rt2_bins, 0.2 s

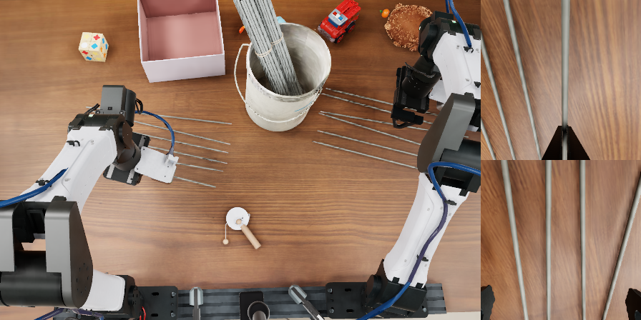R 419 -354 35, -11 3 -99, -95 28 12, 91. L 284 243 50, 6 2 -100, -96 26 -6, 3. Camera 24 30 894, 31 -1 -95, -2 -100 1

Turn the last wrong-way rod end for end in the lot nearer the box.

0 128 128 128 128 128 128 0 130 128 130 121 126 172 255
